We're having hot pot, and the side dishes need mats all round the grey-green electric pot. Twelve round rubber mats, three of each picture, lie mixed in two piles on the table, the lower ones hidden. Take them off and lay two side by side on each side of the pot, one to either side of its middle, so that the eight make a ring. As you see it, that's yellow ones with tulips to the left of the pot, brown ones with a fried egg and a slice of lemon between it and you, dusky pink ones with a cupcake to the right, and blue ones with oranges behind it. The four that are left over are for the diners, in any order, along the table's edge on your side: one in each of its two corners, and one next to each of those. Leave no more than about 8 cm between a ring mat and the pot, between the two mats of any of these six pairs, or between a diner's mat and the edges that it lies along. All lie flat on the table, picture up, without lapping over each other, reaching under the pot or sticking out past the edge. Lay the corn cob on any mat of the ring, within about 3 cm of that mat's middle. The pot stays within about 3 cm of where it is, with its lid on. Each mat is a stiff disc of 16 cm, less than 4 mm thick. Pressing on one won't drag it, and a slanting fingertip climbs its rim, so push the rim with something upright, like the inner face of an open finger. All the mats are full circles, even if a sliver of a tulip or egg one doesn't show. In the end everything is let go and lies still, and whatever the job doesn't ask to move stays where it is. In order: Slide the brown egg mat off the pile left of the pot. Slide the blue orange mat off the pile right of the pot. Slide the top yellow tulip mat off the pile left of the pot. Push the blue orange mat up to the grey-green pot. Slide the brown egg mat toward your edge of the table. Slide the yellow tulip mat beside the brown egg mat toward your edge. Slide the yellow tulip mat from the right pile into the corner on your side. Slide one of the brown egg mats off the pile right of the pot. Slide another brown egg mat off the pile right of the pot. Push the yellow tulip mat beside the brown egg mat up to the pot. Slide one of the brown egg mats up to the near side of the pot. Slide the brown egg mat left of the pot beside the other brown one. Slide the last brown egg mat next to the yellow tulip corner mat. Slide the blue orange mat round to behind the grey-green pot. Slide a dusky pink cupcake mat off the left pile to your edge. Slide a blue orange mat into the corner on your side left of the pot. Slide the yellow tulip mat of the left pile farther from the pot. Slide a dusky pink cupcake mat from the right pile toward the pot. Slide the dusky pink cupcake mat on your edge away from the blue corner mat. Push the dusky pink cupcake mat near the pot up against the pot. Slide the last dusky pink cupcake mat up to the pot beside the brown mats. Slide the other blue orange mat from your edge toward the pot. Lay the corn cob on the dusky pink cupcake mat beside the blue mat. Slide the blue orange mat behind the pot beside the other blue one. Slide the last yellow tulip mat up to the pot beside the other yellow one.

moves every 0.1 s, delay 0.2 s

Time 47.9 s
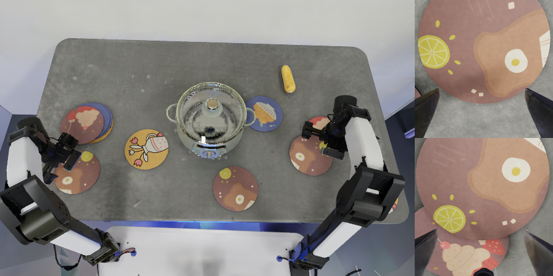C567 R607724342504599512406500533089 L385726319493600503460500408088

R502504508 L490503502
R505507517 L481507506
R507512525501499499500 L473512509
R509515528 L470516511
R507512522 L477513508
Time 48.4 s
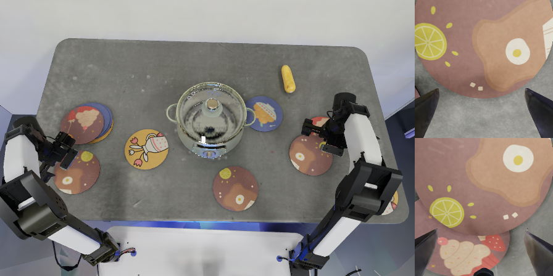C567 R608726347504599512406500533089 L380727321493600503460500408088

R505513514 L485513505
R504514511 L489516504
R502512503 L495514501
R500507496 L500508499
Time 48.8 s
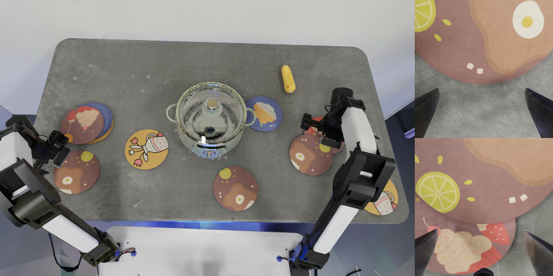C567 R611731354504599512405500532089 L373733324493600503460500408088

R499503492 L510504495
R499501492 L517502492
R500501488 L526500488
R501500484501501500500 L531500485500498500500
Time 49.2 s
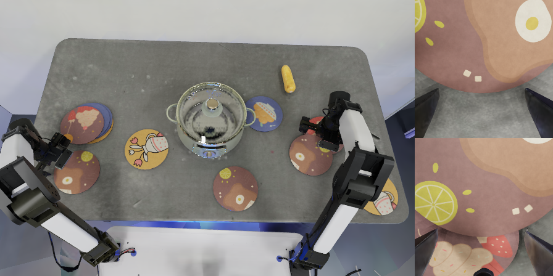C567 R610734352504599511405500532089 L374736323493600503459500409088

R502499487 L523500489
R503499485501502500500 L523500488499497500500
R503500482 L528500484500496500500
R504499478501503500500 L535500481499496499500
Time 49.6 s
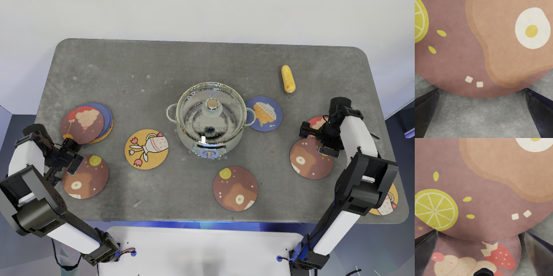C567 R610735347504599512406500533089 L384736318493600503460500408088

R503499487 L521500488500496500500
R502499491 L522500488500495500500
R501500491 L527500485500494501500
R502499488501502500500 L535500481499493500500
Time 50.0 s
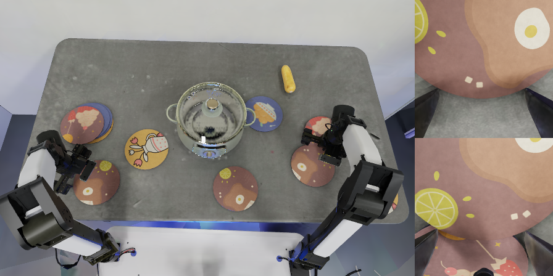C567 R611734340505599512406500535089 L394736313493600503464500407088

R502499491 L522500487499494500500
R501501495 L522500487499493500500
R501504496 L529500485500492500500
R501505495 L536500482500491499500
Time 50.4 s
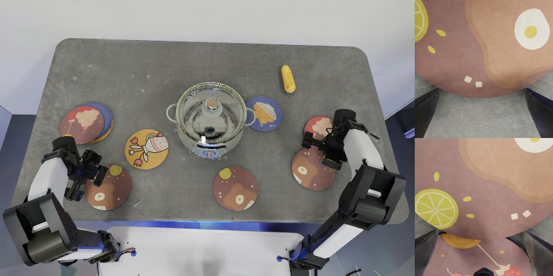C567 R611735337505599513407500536089 L404736307492600502470500405088

R500504496 L526501486499492498500
R500502495 L526500488499491499500
R500501495 L531500488500490500500
R501500494 L537500485500488499500
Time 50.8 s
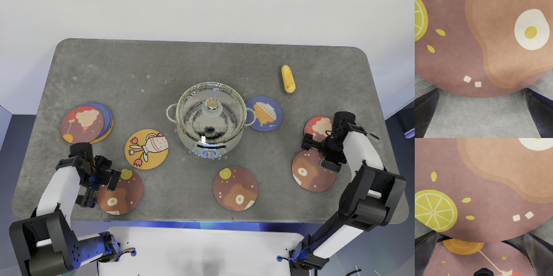C567 R611736336505599514407500537089 L414736302492600501478500403088

R501500495 L523500489500490500500
R501500492500501500500 L524500491499490499500
R501500490 L531500492499489500500
R501499489501502500500 L538500491500488499500
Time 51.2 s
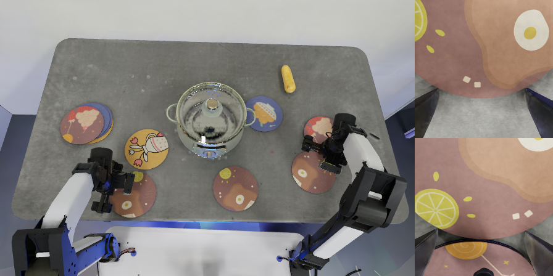C567 R611736334505599513407500537089 L425736298491600501488500401088

R501500492 L526500493500490499500
R501500488501502500500 L526500496500489499500
R502500482 L532500498500489500500
R502500478501503500500 L539500499500488499500
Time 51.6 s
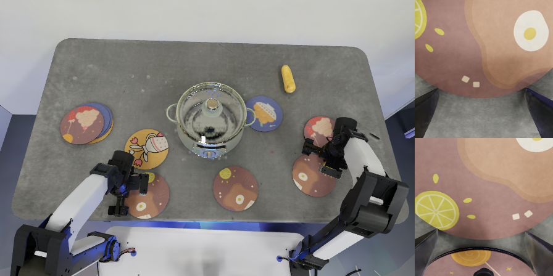C567 R611736331506599514408500538089 L437737295491600499498499400088

R502499486 L526500499500491499500
R501499487501502499500 L527500501500492498500
R501499484501503499500 L534500504500492498500
R502500480500503500500 L540500505500492498500
